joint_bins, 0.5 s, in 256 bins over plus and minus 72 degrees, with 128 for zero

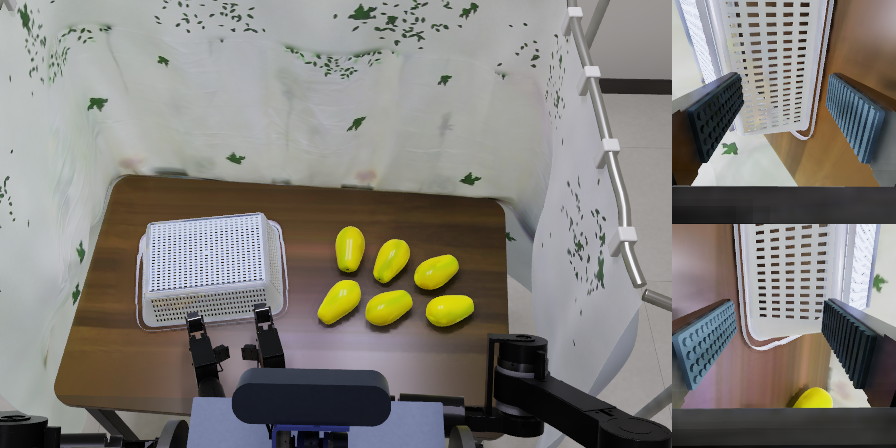R joints -52 110 -65 -18 70 -3, 425 145 83, 79 24 -56, 56 7 83, 58. L joints 65 54 -112 28 96 -12, 402 282 82, 77 32 -55, -56 -8 -83, 57. Camera -182 -27 1434, 53 1 -85, 2 -100 0

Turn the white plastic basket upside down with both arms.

done
